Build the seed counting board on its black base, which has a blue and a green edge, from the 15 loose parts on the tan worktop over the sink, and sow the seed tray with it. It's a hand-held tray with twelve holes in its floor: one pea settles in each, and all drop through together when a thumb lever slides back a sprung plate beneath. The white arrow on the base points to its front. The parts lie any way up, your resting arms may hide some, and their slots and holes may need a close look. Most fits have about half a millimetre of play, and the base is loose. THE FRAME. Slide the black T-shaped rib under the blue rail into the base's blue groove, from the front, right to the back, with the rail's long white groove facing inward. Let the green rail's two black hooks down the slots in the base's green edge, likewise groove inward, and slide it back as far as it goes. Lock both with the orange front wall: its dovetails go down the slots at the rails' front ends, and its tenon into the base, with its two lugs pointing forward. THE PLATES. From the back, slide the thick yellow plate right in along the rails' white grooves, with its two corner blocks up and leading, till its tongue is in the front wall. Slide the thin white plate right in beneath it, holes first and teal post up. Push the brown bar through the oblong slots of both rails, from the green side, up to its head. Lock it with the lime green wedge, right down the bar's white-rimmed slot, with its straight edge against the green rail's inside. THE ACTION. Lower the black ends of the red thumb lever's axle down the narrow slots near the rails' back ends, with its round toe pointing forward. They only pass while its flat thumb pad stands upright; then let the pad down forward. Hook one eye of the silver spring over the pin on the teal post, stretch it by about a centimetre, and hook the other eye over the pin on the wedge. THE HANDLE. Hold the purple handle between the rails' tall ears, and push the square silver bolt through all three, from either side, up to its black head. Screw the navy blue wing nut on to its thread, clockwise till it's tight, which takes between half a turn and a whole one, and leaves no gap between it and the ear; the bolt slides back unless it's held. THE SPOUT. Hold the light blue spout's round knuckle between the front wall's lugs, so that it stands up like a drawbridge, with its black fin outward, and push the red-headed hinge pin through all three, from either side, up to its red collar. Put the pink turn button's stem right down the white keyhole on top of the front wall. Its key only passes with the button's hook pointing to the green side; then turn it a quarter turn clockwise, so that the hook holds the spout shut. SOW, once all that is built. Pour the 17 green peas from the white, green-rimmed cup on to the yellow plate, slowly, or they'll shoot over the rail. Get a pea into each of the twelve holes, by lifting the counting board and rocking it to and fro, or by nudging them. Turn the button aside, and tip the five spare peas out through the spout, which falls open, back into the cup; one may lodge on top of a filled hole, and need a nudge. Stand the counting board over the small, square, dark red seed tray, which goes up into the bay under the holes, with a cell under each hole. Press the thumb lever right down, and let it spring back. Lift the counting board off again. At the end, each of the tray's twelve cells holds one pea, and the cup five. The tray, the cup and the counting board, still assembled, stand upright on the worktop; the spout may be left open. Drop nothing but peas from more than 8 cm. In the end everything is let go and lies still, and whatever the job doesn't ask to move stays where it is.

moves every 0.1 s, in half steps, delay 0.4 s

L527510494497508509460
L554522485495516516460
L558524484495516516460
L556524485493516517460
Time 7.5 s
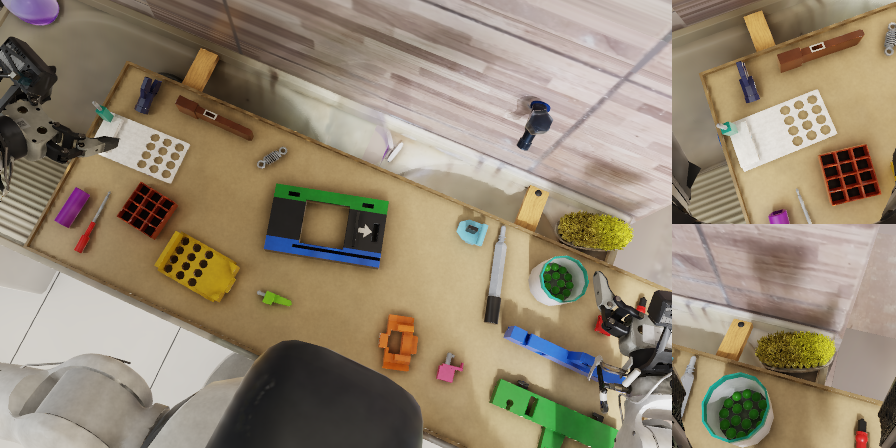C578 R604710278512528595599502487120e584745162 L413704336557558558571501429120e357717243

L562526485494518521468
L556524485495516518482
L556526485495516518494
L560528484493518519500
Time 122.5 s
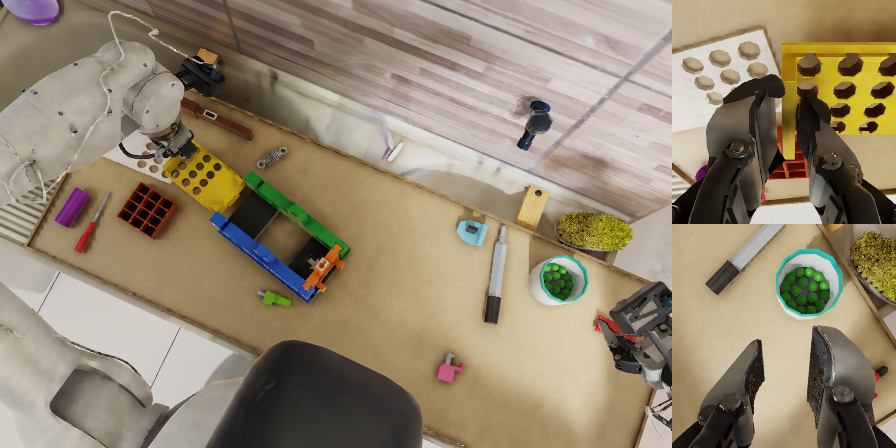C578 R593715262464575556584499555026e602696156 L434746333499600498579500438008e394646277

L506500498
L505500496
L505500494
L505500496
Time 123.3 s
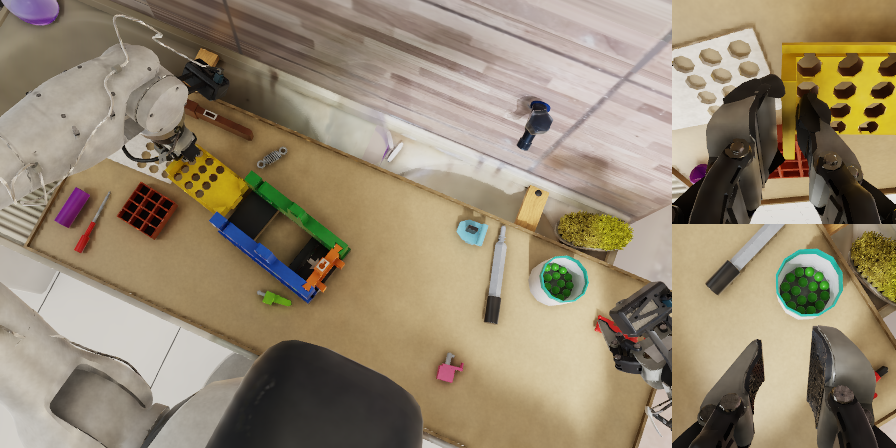C578 R593715262464575556584499555026e602696156 L435746332499600498579500438008e394646277

L504502499
L503500497
L505500496
L508500493
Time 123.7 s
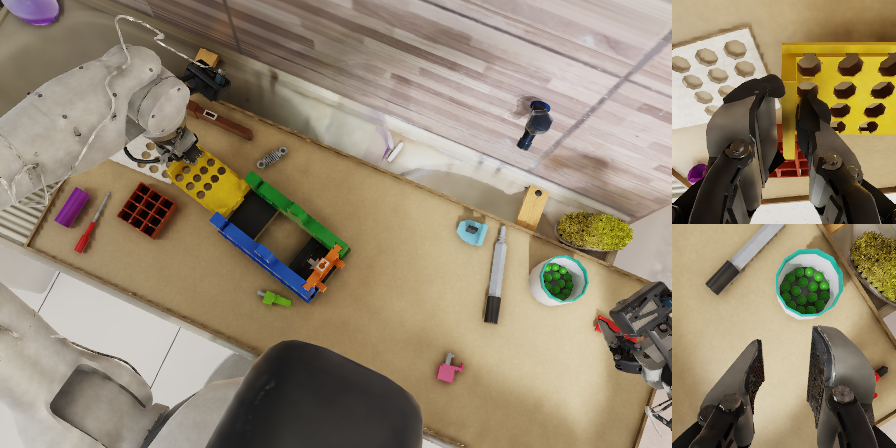C578 R593715262464575556584499555026e602696156 L436746331499600498579500438008e394646277

L509500495
L507500496
L505500496
L505500496
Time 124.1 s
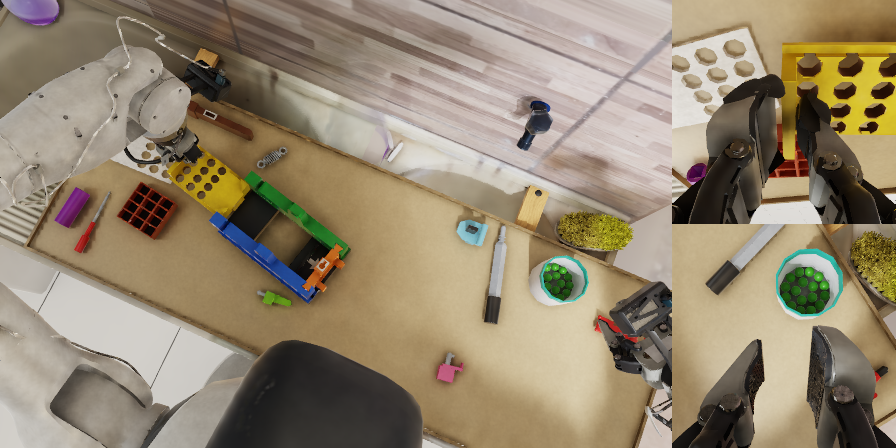C578 R593715262464575556584499555026e602696156 L436746331498600498579500438008e394646277

L505500496
L505502496
L503502497
hold
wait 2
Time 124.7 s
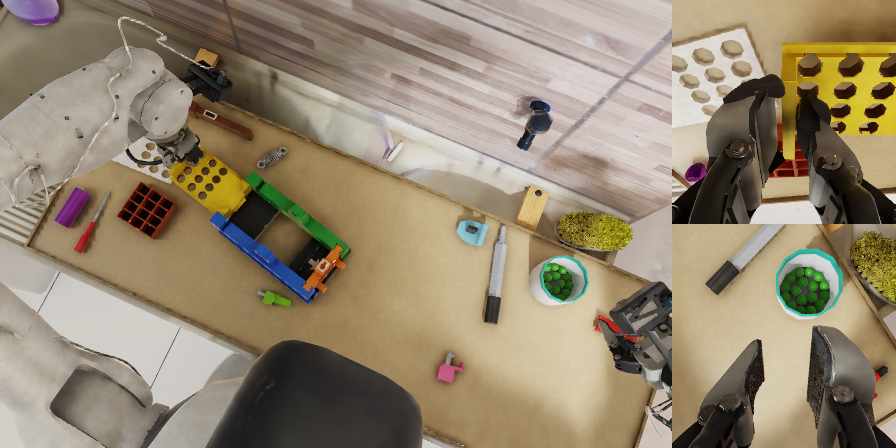C578 R593715262464575556584499555026e602696156 L437746331499600498579500438008e394645277

L503500497
L510498493
L514498490502500501492
L512498492
L508498493
L508498493
L508498493
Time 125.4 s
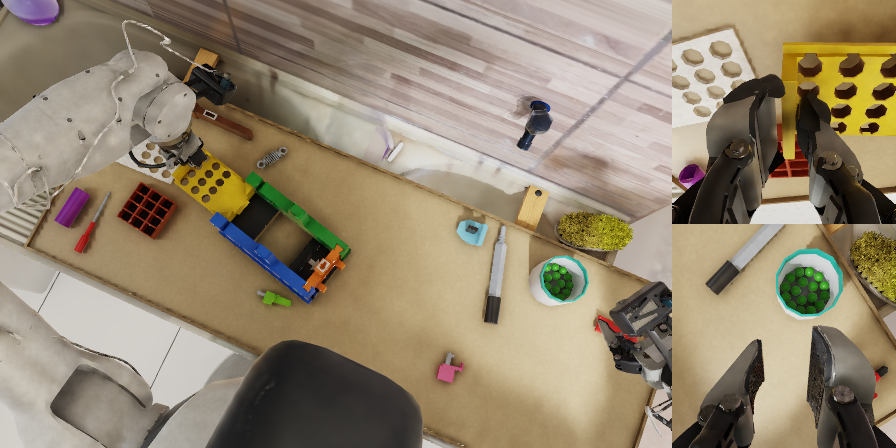C578 R593715262464575556584499555026e602696156 L438746329499600498579500438008e395645276

L509498495501500502492
L507498496
L504498499
hold
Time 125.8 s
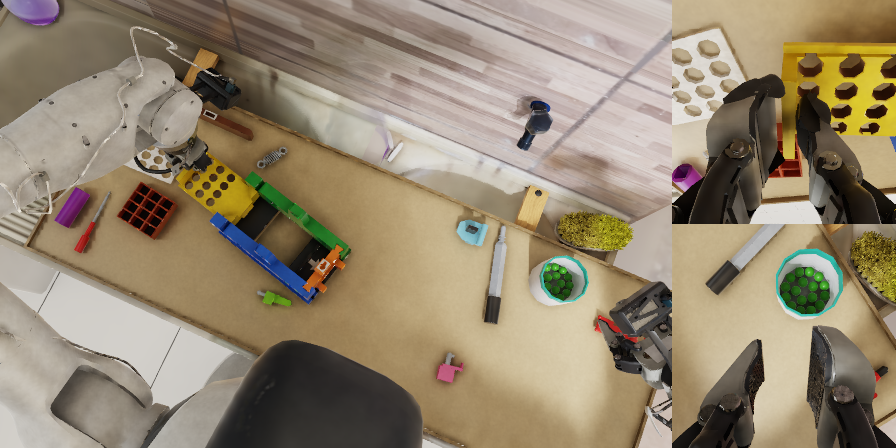C578 R593715262464575556584499555026e602696156 L440746328498600499578501438008e395644276

hold
hold
L521500485500500500514
L539500469500500500506
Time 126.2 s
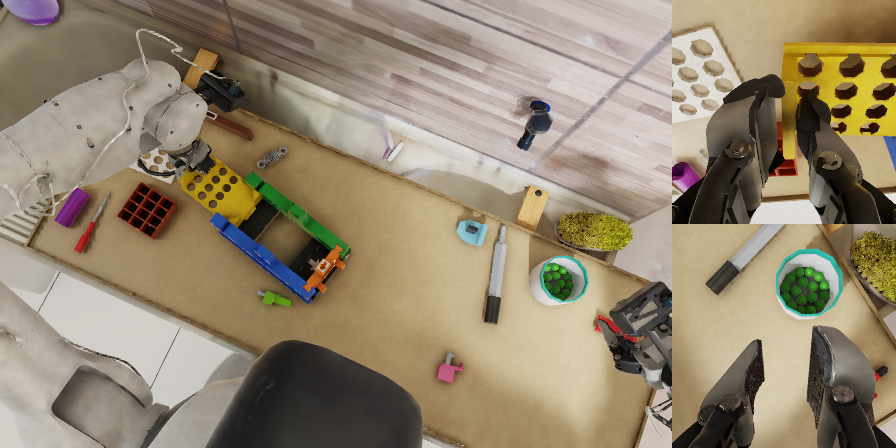C578 R593715262464575556584499555026e602696156 L441746327498600499578501438008e396644276

L547500462
L546500461
L545502463
L545502463
L545502463
L545500463
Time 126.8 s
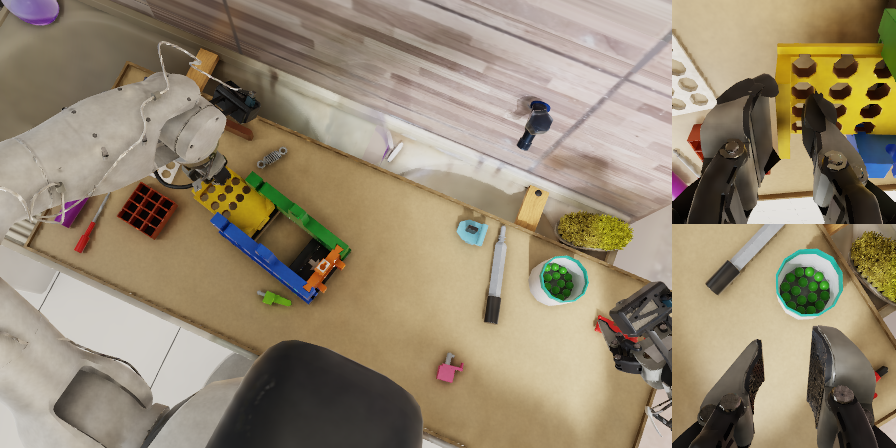C578 R593715262464575556584499555026e602696156 L448745321498600499579501438014e399642276

L545500463
L543502464501500502500e517502509
L529502472e509506510
L523502480
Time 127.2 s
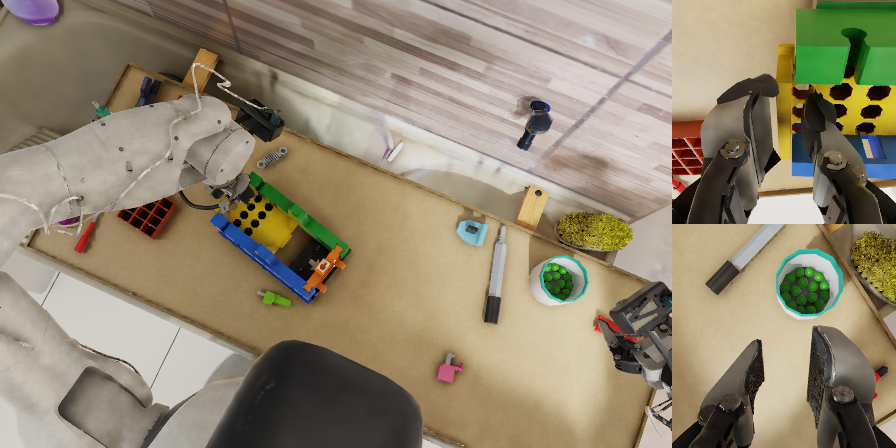C578 R593715262464575556584499555026e602696156 L458746314498600499579501438014e404641276

L521502481
L521502481
L517500486
L512500490
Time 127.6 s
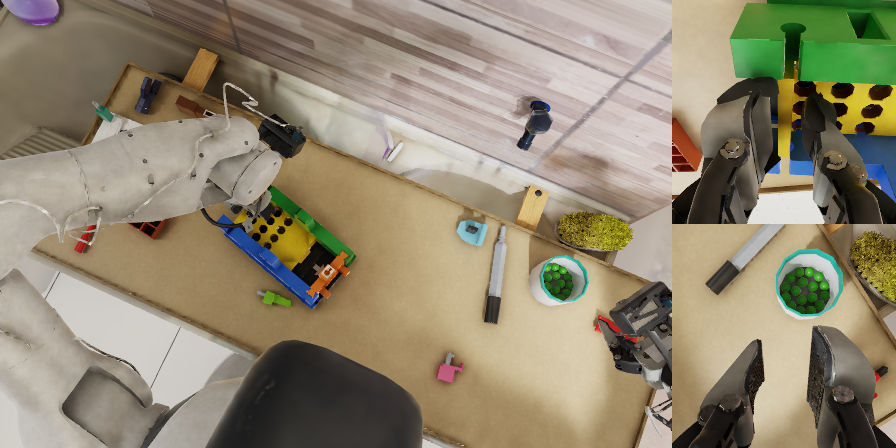C578 R593715262464575556584499555026e602696156 L465745308497600500579502439014e407640277

L510502493
L508502493
L508502493
L508500493
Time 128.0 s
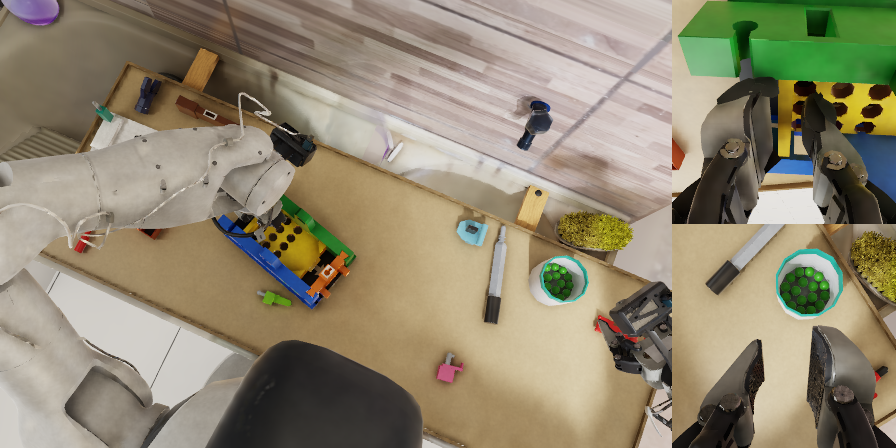C578 R593715262464575556584499555026e602696156 L469745305497600500579502438014e410640278

L508500493
L509502495
L505502496
hold
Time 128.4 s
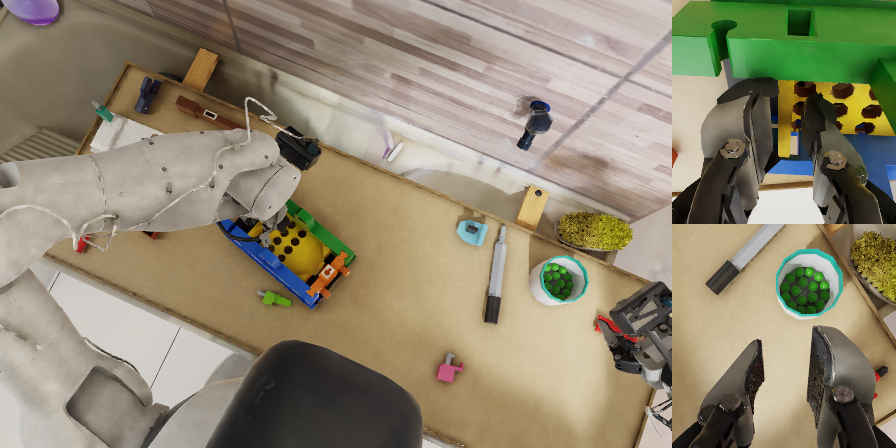C578 R593715262464575556584499555026e602696156 L471746303497600499579502438014e411640278

hold
hold
hold
L504500499
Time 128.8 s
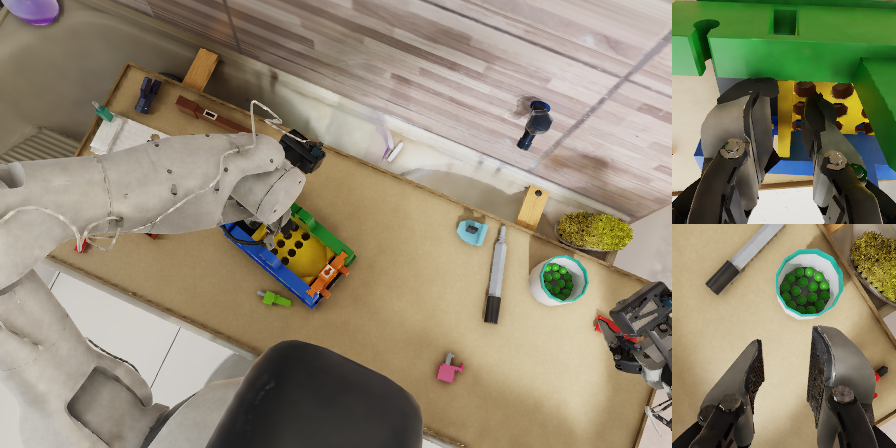C578 R593715262464575556584499555026e602696156 L472746302497600499579502438014e412640278

L507500496
L506500494
L506500494
L506500494
L507500496
L505500496
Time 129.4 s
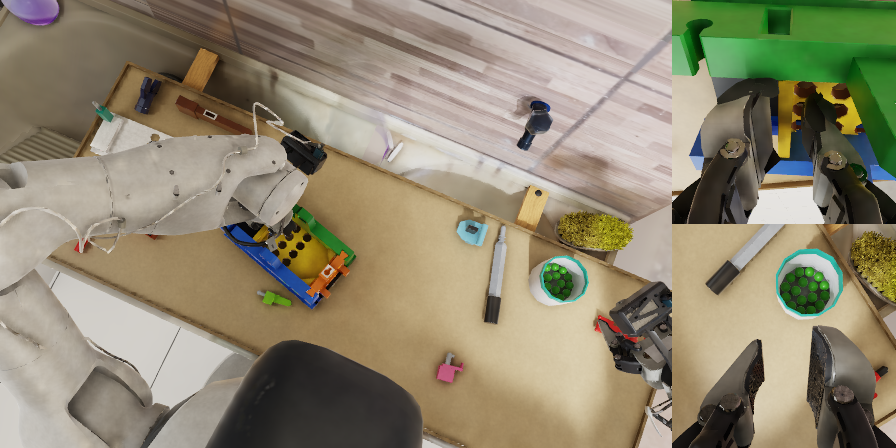C578 R593715262464575556584499555026e602696156 L473746302497600500579502438014e412640278

L505500496
L503500497
L503500497
L503500497
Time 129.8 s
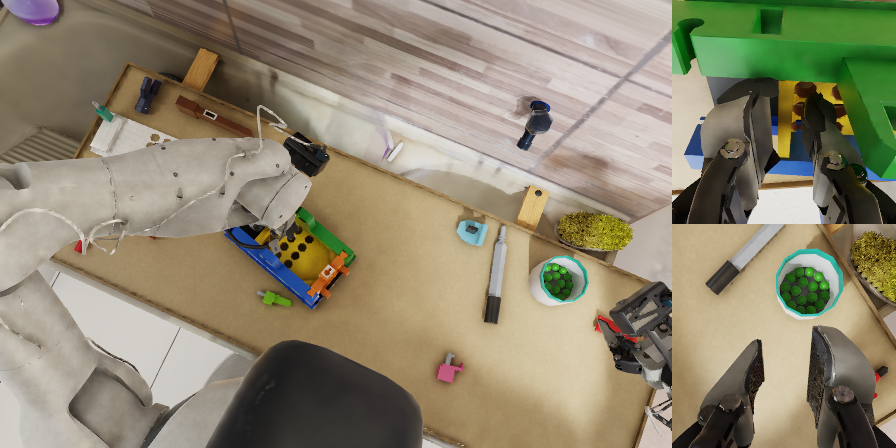C578 R593715262464575556584499555026e602696156 L473746301496600500579503439014e413639278

L503500497
L503500497
L503500497
L503500497
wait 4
L500470500
L498440501
L479418521501498498524
L457416538501494498524
L445440546502492499516
L443466545502492499500
L440478542502492499500
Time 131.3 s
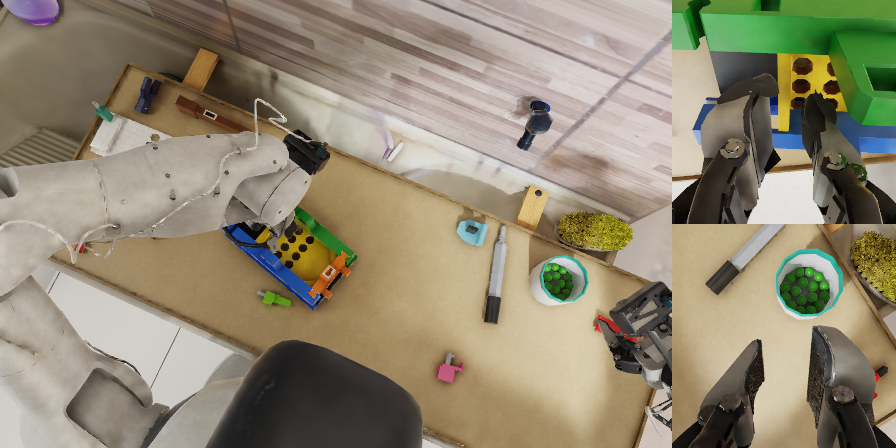C578 R593715262464575556584499555026e602696156 L473738301496600498578502438018e411637275

L463484528
L462488526499496498500
L448490535500496500500
L438490544500492500500
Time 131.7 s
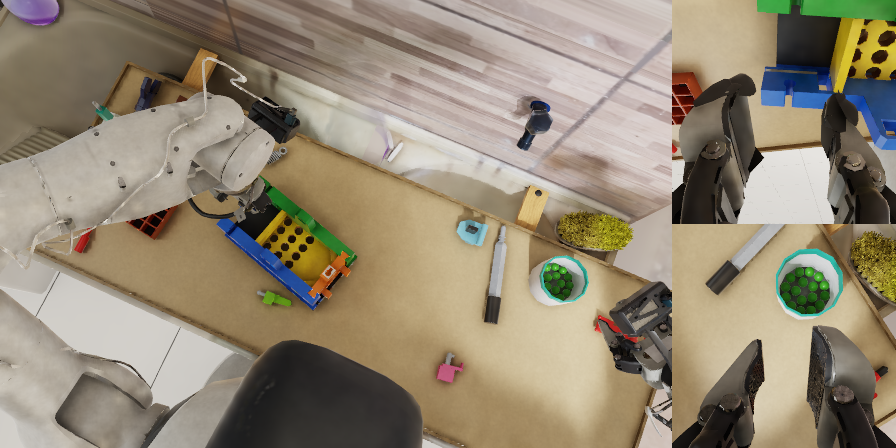C578 R593715262464575556584499555026e602696156 L462728309497600499581502441038e402636270

L462492526500494500500
L460494527501494498500
L446494535500494500500
L436494543500492500500e486502490
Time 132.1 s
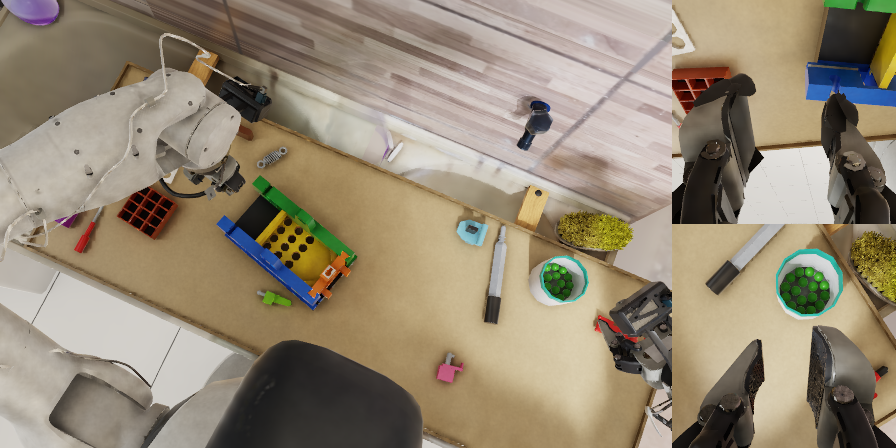C578 R593715262464575556584499555026e602696156 L453726315497600499582502443038e396638269

L460496527e499492490
L458496528502494499500
L446498535500494500500
L436498543500492500500
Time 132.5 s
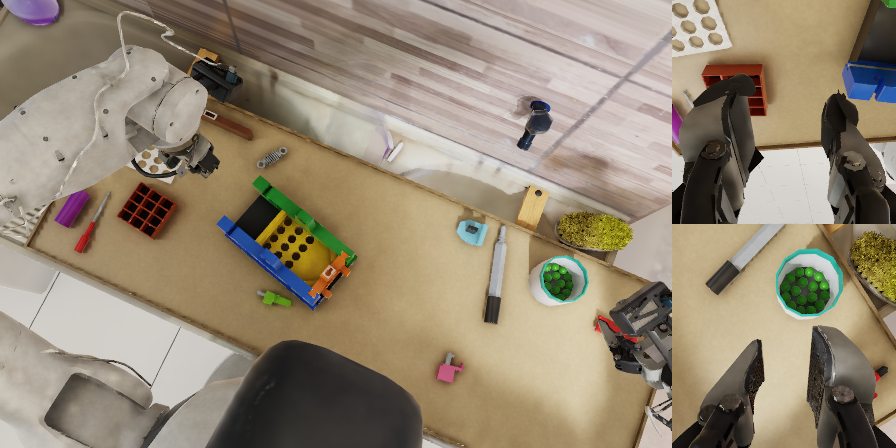C578 R593715262464575556584499555026e602696156 L444725322498600499584501446038e392640268

L460500527
L460502525500494500500e506496498
L445502534500494500500e506496500
L432502544501492502500
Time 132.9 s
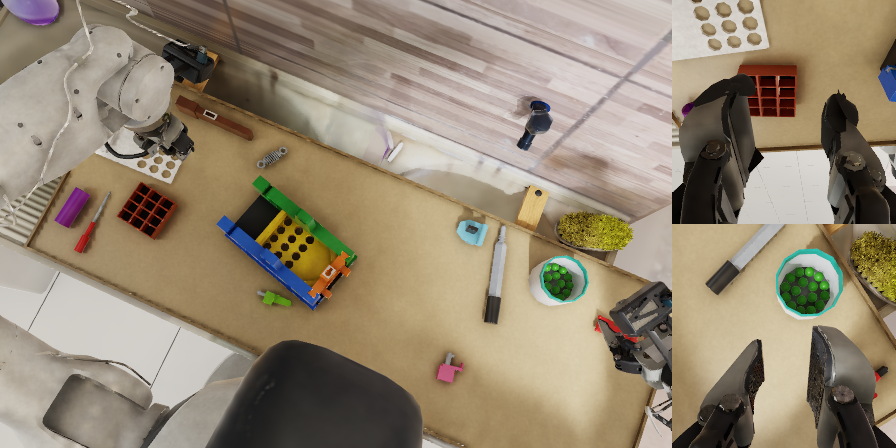C578 R593715262464575556584499555026e602696156 L435724328499600499586501449038e391640267

L458502526
L457506524498494501500
L445506534500494500500
L433510541500492500500e504508513
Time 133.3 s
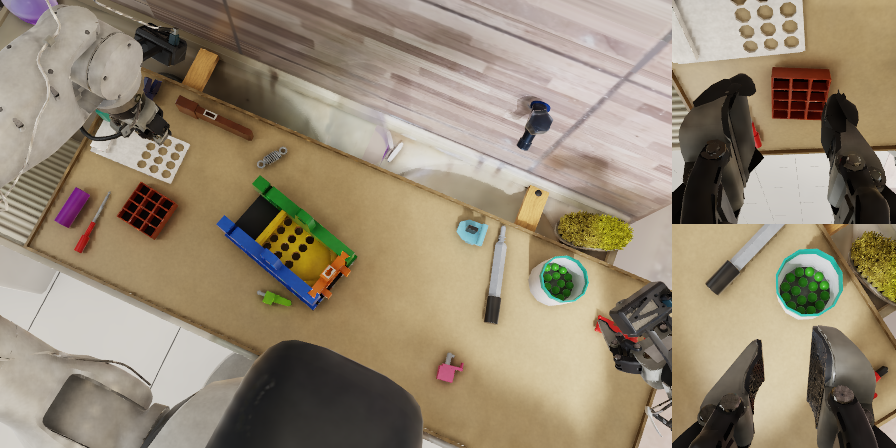C578 R593715262464575556584499555026e602696156 L425724335499600499588500452038e390641268

L459506523e515496508
L455510524501494502500
L447516533500494500500
L440520535498492501500
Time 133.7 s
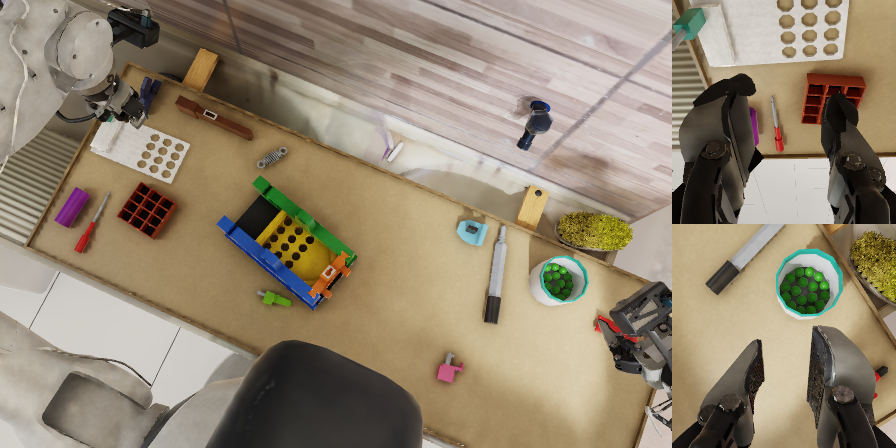C578 R593715262464575556584499555026e602696156 L416725341500600499589500455038e389643270

L457514524
L471522515
L476528511e512502511
L480528508500498500500e514500510
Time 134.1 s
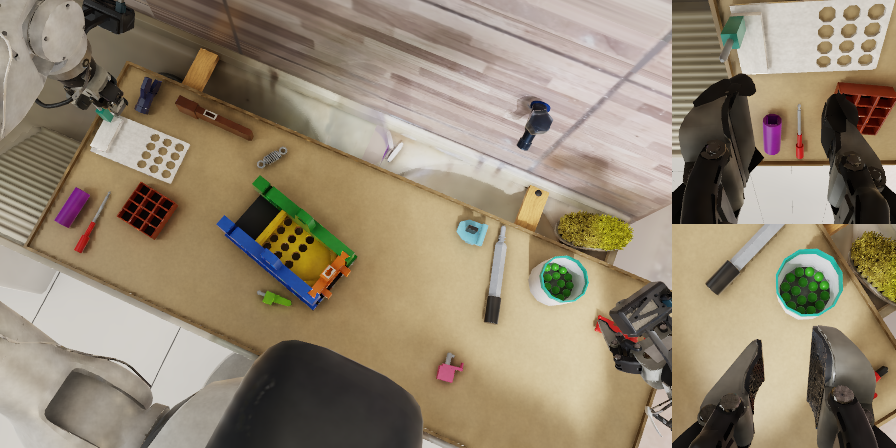C578 R593715262464575556584499555026e602696156 L407728347501600499591499458038e390645273

L479520506
L483516505
L487514504501498502500
L487512504
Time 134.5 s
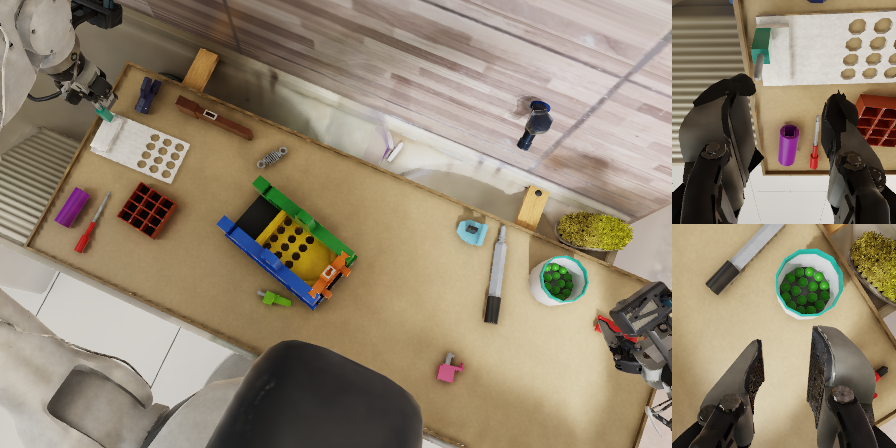C578 R593715262464575556584499555026e602696156 L402732351501600499591499459038e391647276

L488510502
L489510504
L490510503498498501500e512500507
L490510503e512498507
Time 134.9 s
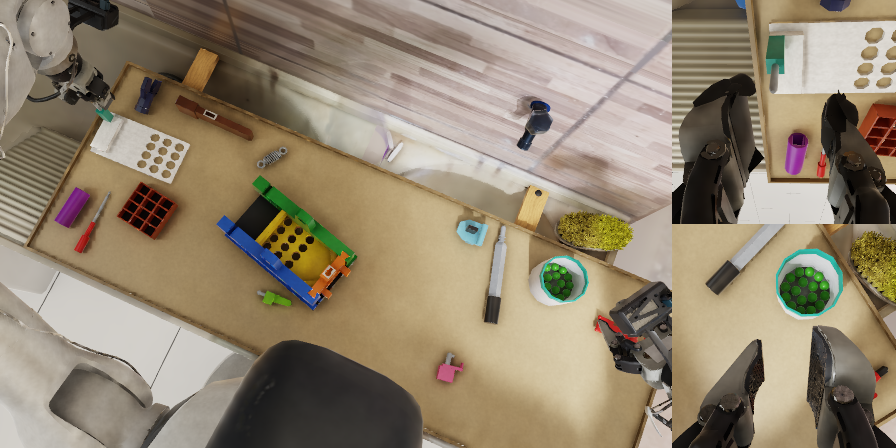C578 R593715262464575556584499555026e602696156 L400735352500600499592500460038e392648277

L488506502
L492502500
L496500499
L496500499
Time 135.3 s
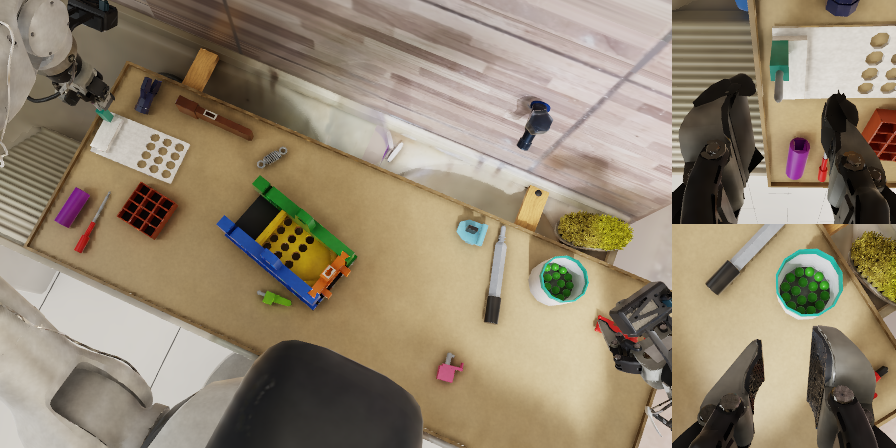C578 R593715262464575556584499555026e602696156 L399737353501600499592499460038e393648278

L496500499
L496500499
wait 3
L498518501
L498532499
L498538494
L499530496
L499518498
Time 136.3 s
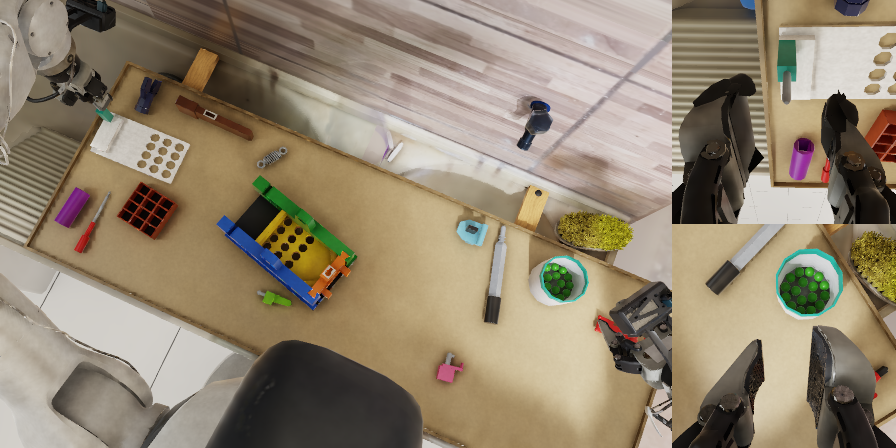C578 R593715262464575556584499555026e602696156 L398738353500600499592500461038e393649279

L499516498
L499516498
L499516498
L500514500
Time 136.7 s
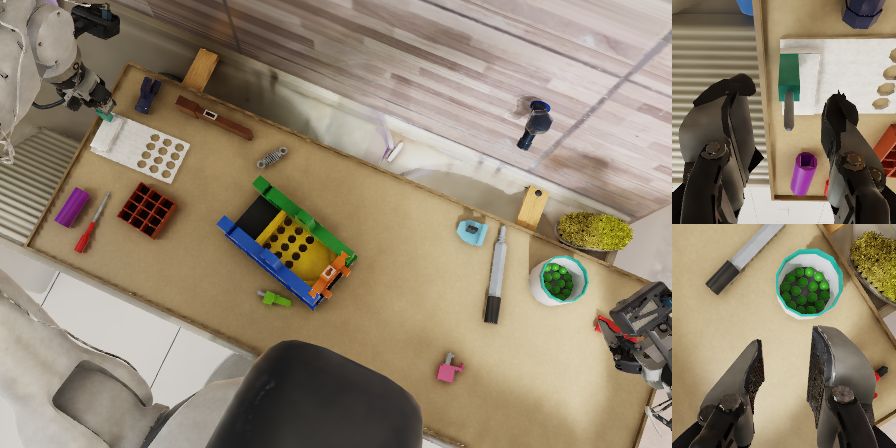C578 R593715262464575556584499555026e602696156 L398744353500600499592500461038e393650280

L502512499
L502510499
L502510499
L499512498
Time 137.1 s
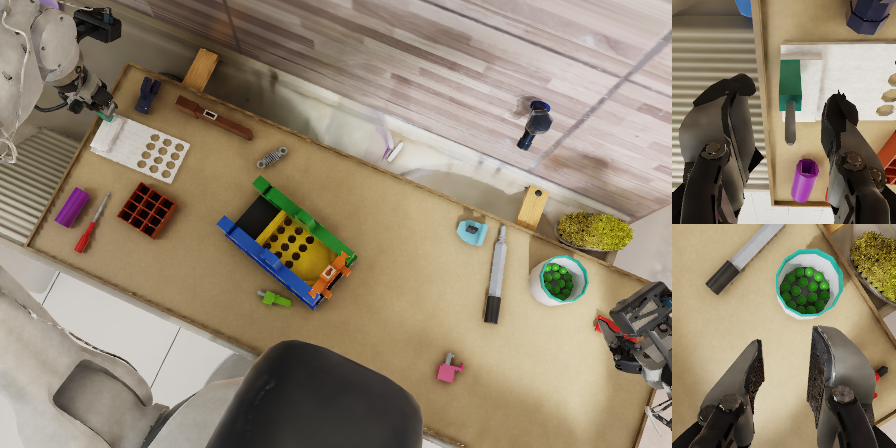C578 R593715262464575556584499555026e602696156 L397746353500600499592500461038e393651281

L499508498
L501504498
L502502499500500500462
L500502500500500500462
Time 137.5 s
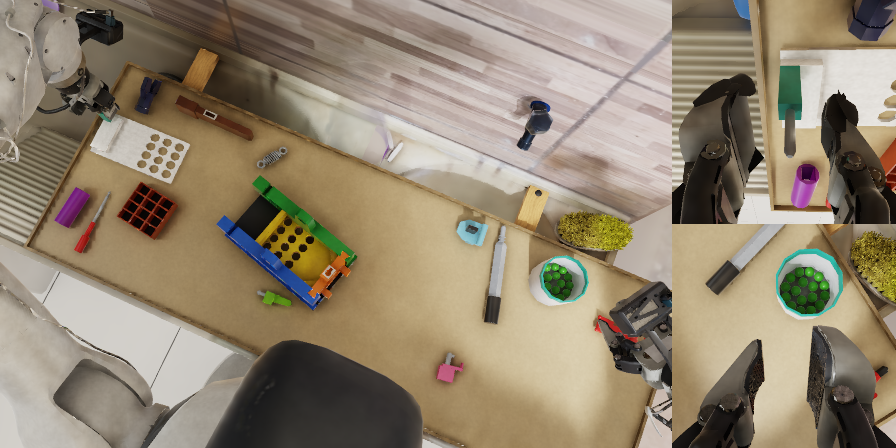C578 R593715262464575556584499555026e602696156 L398748353500600499592500461038e393652281

L500502500500500500475
L500502500500500500487
L500502500500500500487
L500502500500500500487
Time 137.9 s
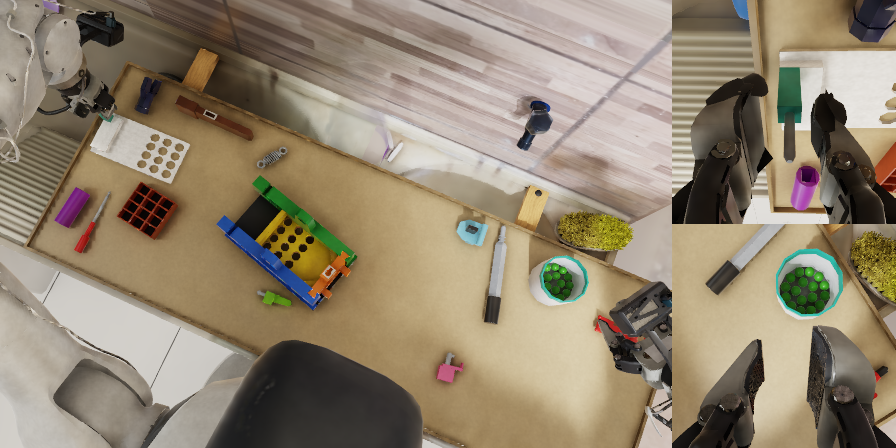C578 R593715262464575556584499555026e602696156 L398749353500600499592500461019e393652282

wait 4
L500484500
L500466500
L531448492498508499490
L563442487496516499490
L579458484496520499490
L574478483498520499490
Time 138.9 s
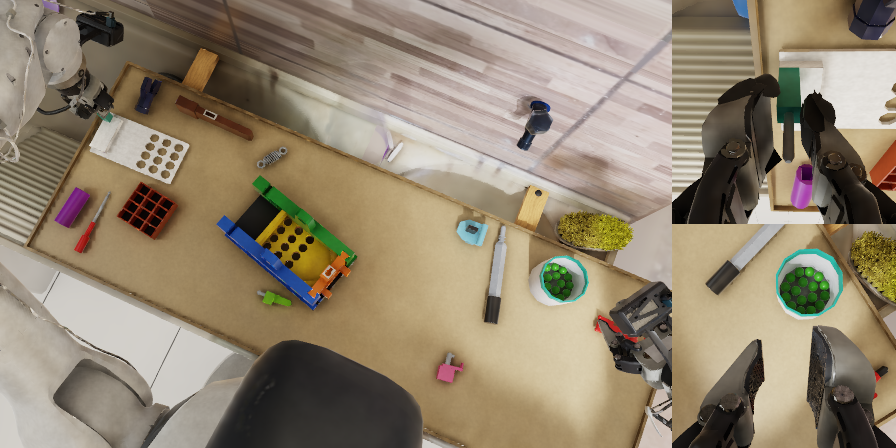C578 R593715262464575556584499555026e602696156 L397747352500600498592499461013e394651281

L564488482498518499490
L564492482500518500490
L566496482502516501490
L559498482502514501490
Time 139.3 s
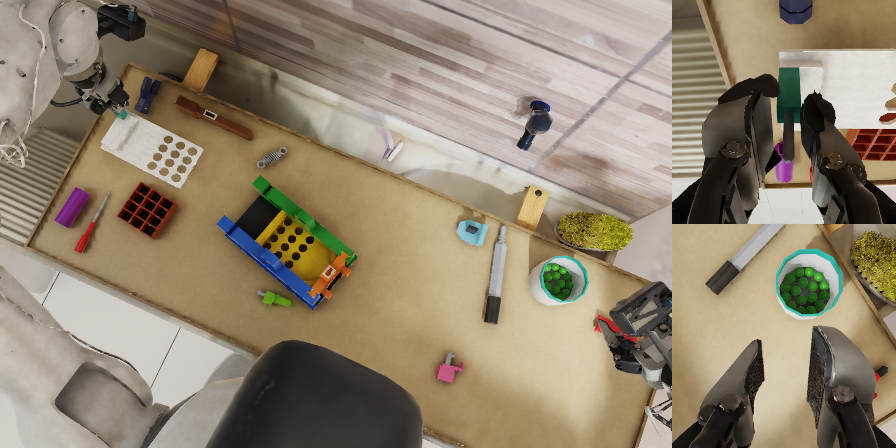C578 R593715262464575556584499555026e602696156 L409739350500600495588498452013e397647280

L536498489502510499490
L527502492502506499490
L527508492502506501490
L526508490502506501490
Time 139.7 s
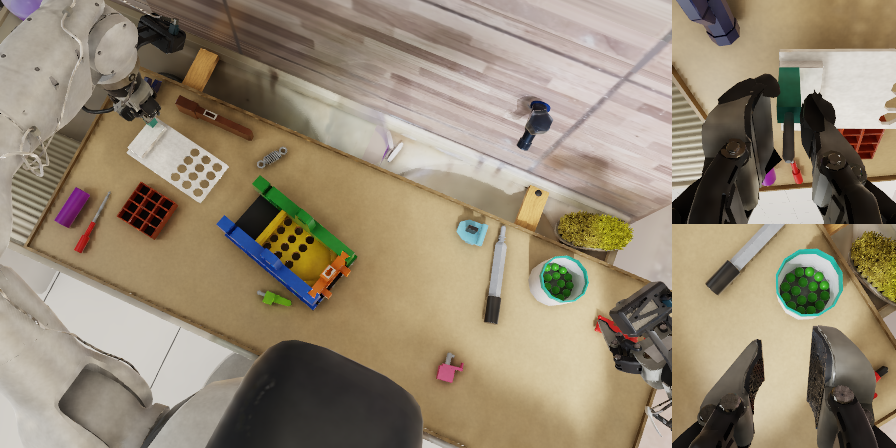C578 R593715262464575556584499555026e602696156 L422739346499600496581498442013e401644279

L520506490
L517504493502504499490
L515502495
L511502496
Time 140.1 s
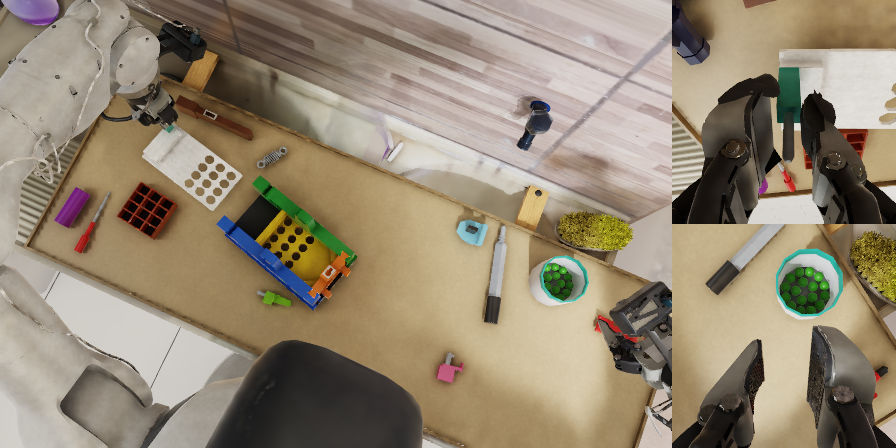C578 R593715262464575556584499555026e602696156 L428740344499600497579499438013e403643279

L510500497
L510502497500502500490
L511502496500504500490
L509502495
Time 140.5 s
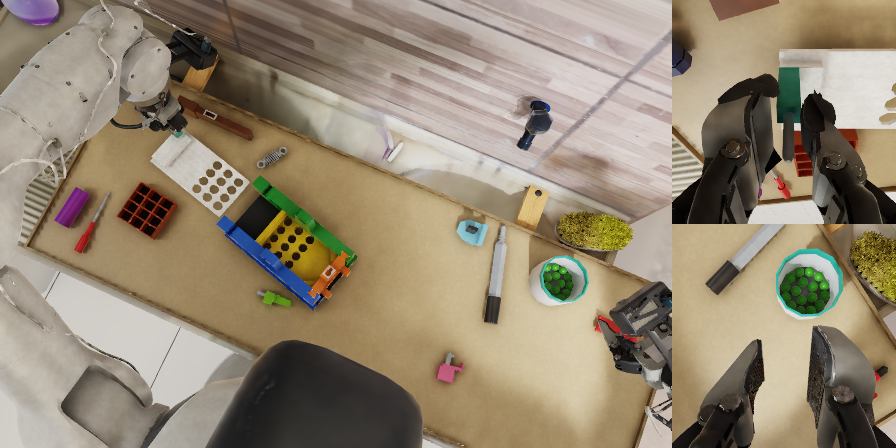C578 R593715262464575556584499555026e602696156 L431742343499600498577499437013e404643279

L505500496
hold
L502496501
hold
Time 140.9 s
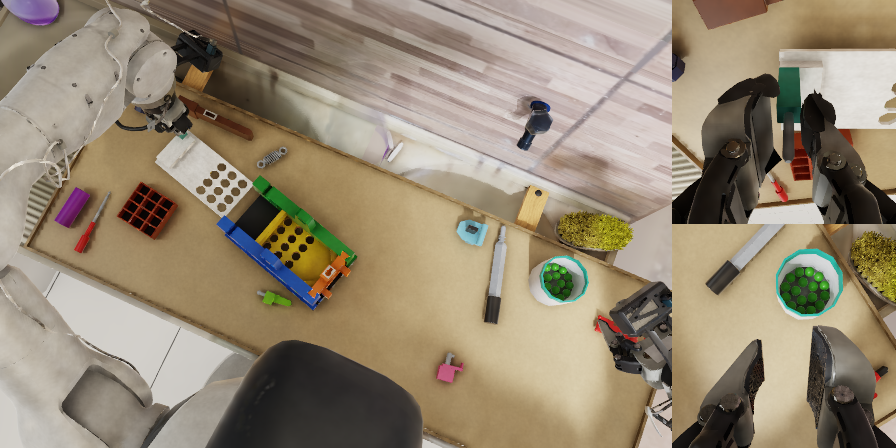C578 R593715262464575556584499555026e602696156 L433743342500600498577499436013e405643279

Le491502499
Le491502499
hold
hold
hold
